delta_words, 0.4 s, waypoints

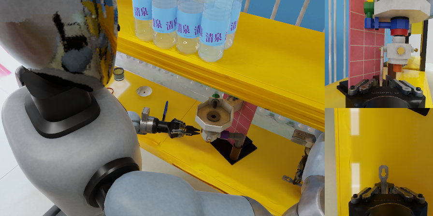R 499 868 466, 0 100 0, 54 0 84, 14. L 149 831 676, 98 -1 -19, -19 -1 -98, 15. Camera 924, 0 71 70, 100 0 0

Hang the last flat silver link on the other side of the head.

R right 1 up 1 near 2 tipaway 0 close 9 L tipaway 0 open 1
